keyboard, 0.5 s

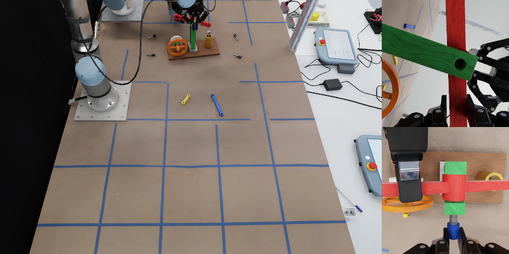R 19 818 1073, 0 100 -4, 99 1 16, 16. L -41 810 1128, 23 -1 -97, 34 -94 8, 26. Camera 1018, 0 86 51, 100 0 0

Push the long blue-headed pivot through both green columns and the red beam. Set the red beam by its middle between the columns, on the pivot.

R> a1 f1 w3 i1 x15
